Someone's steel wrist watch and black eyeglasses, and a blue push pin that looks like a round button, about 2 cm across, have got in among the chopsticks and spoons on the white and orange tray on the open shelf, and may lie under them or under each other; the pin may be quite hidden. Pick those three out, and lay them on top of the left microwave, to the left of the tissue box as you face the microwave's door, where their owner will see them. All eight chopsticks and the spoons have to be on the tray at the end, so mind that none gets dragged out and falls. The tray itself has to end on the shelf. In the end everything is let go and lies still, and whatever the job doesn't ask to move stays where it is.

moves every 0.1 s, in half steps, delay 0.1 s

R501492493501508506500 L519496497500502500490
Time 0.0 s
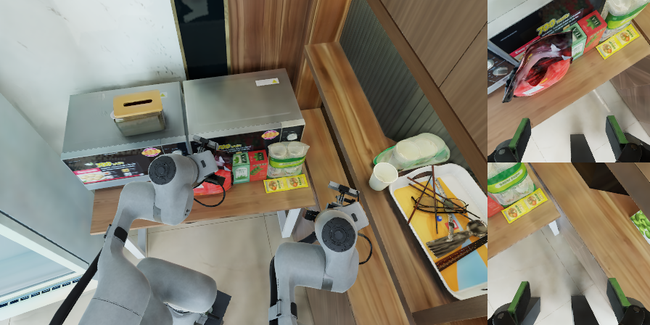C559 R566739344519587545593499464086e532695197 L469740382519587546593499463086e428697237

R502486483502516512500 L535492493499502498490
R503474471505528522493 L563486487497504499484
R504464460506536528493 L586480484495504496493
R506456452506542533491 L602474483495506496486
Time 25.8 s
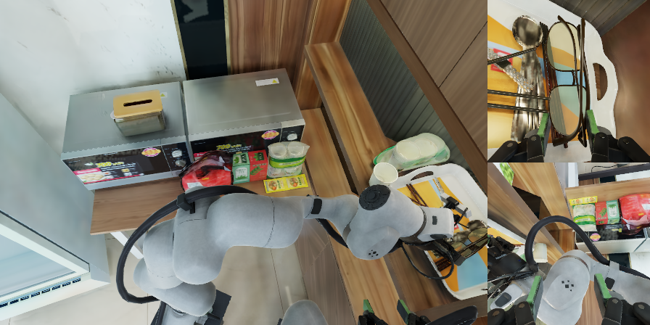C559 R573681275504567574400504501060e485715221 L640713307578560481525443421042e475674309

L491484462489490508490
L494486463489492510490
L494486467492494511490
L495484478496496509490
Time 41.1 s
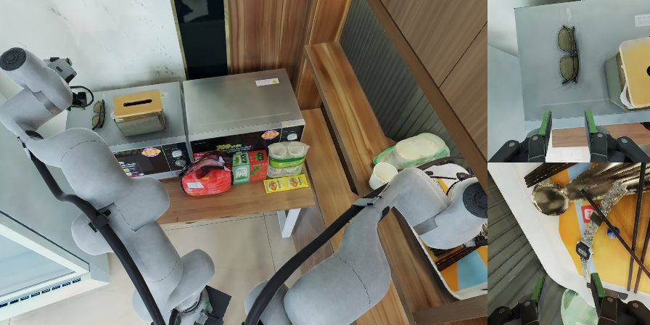C559 R653705346548580537414551500052e522674259 L351717436492593537599503513039e430675320

R498506496
R499504498
hold
hold
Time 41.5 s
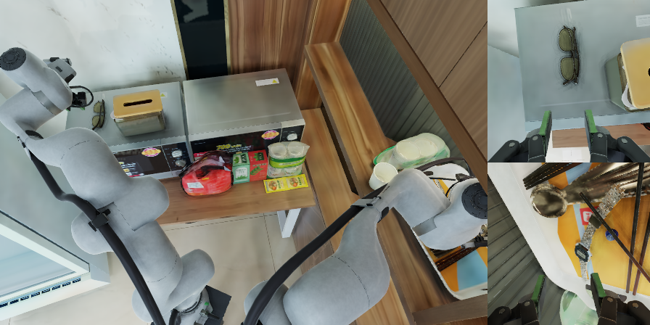C559 R653706345548580536414551500052e523674259 L350717437492593537599503513039e429675320

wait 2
R504514507500502509500 L519498492500504500500
R507528514498502517500 L536496488500508500500
R511546521495504530500 L562492476501514502500
R515558528495504541500 L585490464501518502500
R518552534493504551500 L601490451501522502500
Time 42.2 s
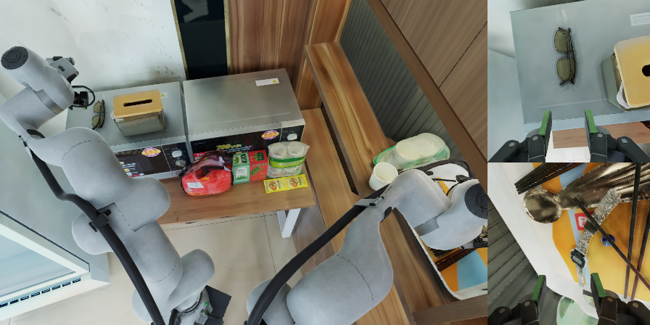C559 R654712346542584535411545499052e527673260 L355716437494593537600504507039e431674318

R519542535491504557500 L611492444500522500500
R520532533491504557500 L615496439502524499500
R519528531491504557500 L615498439502524499500
R517526527491504552500 L612500438504524498500
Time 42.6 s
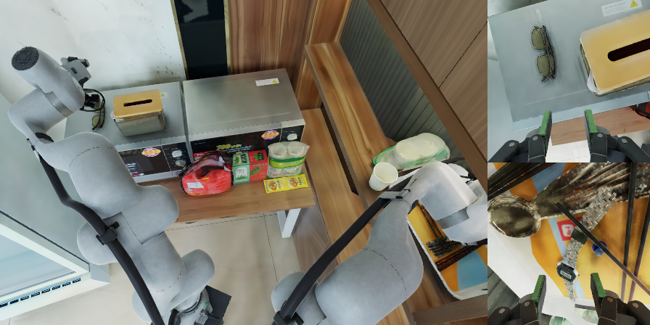C559 R655720348520593531402522498052e540670262 L368713432497593537600505495039e438671311

R513528525491502548500 L612502438504524498500
R509524522493502538500 L610502439504524498500
R506520520493502533500 L610504439504526498500
R503508514493504522500 L611504441505526497500
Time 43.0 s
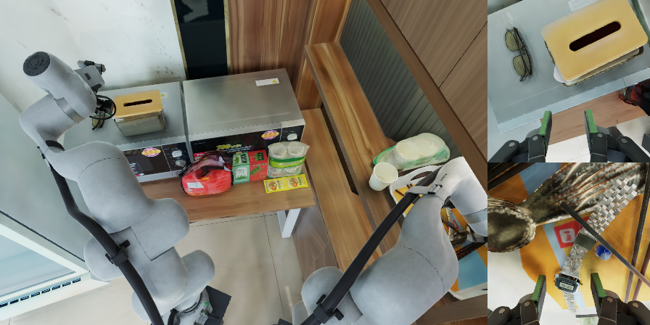C559 R656725350501596529400502498052e554669264 L384711426503593538598505481040e446669301

R499500512494504514500 L610504442505526497500
R497494508494504510500 L609504440505526497500
R496492505493504508500 L607504441505526497500
R496494505495504507500 L607502441505526497500
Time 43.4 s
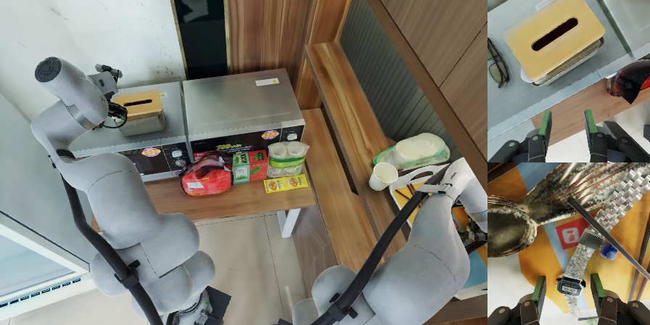C559 R656726351499596529400499498052e558670265 L398710420508592538594505467040e452669293

R497494504495502507500 L607502441507528496500
R500498504497502506500 L605504442506528494500
R502500504 L604504440506528494500
R502504504499500503460 L602504441506528494500
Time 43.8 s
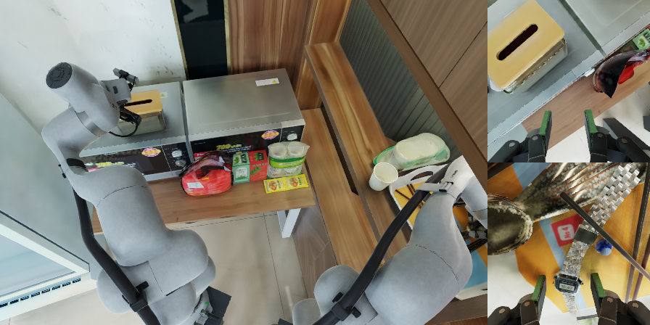C559 R656725351497596527400497499052e559670265 L410709415514591538590504456040e456669286

R501506502500500500460 L601504442506528494500
R498504501500500500460 L602504444506528494500
R496504500500500500461 L602504444505530493500
R496504500500500500465 L602504444505530493500
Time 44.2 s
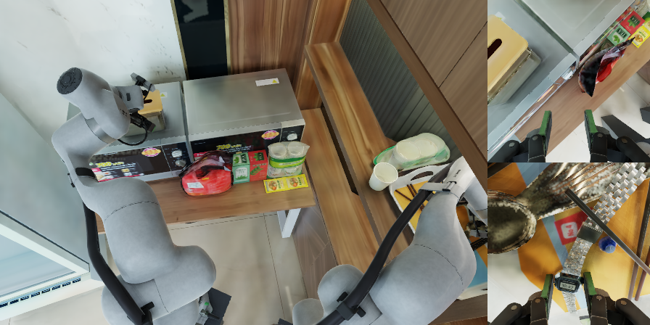C559 R657725352496596527400496499035e560670265 L424707409521591536582504443040e459671278

R496504500500500500465 L600504445505530493500
R496494500503500496465 L598504446507530492500
R496486502506500494490 L597502444507530492500
R496472505515500490490 L597502444507530492500
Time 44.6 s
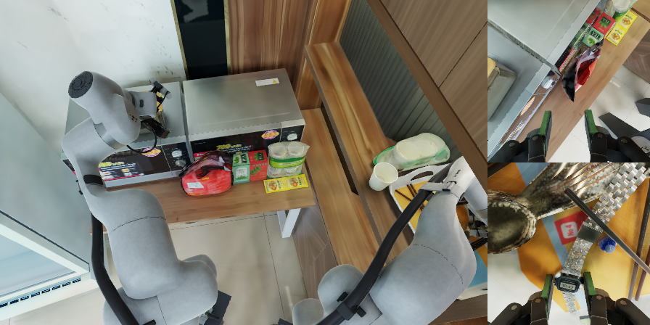C559 R657725352496596527400496500035e560670265 L438706403529590533572503430040e460673272

R497460506523500483490 L597502444504530491500
R497450508534500478490 L595502445504532491500
R495452503536500474490 L596504447504532491500
R493456495537500471490 L595504448504532491500
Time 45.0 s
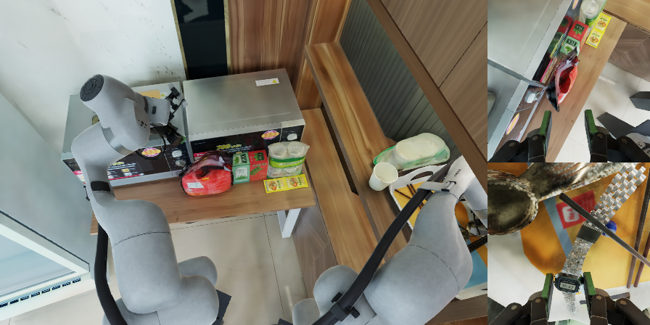C559 R657719355502593537400502500035e556669264 L452704396537588529559502419040e460675267

R493458490538502469490 L595504448504532491500
R491460487538504469490 L595502448504532491500
R492460484538504469490 L594502446504532491500
R490460481539506471490 L592500447504532491500
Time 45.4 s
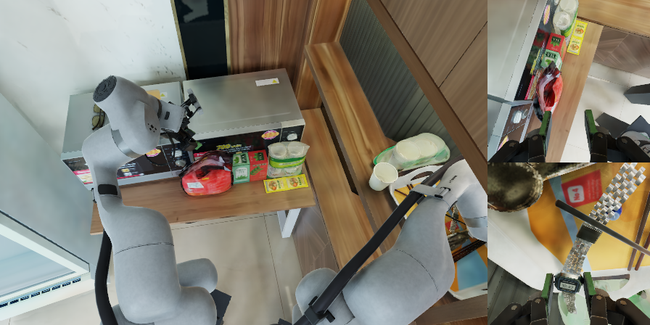C559 R657713356512585551401513502035e546669262 L465702390544587523544501410040e459676263

R491458478537506471490 L592500447502532490500
R492450477532506474490 L592500447502532490500
R492442477526506477490 L593500449502532490500
R493438479520506483490 L591500450502532490500
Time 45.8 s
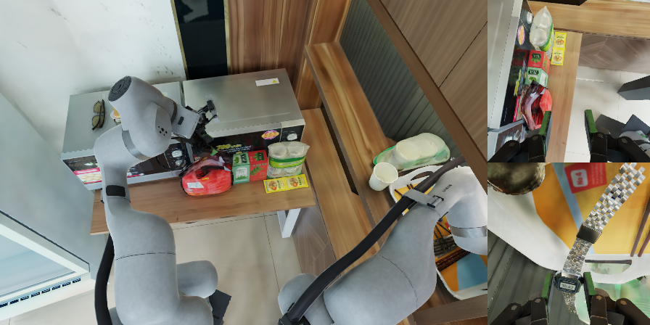C559 R657705356522575563403523507035e537670260 L481700383551585514526501403040e457677261

R497440481516504487490 L586498452502530490500
R498456483511504490490 L562500463501522493500
R500470487510502493490 L553500468501520493500
R502478490509502495490 L546498471501518493500
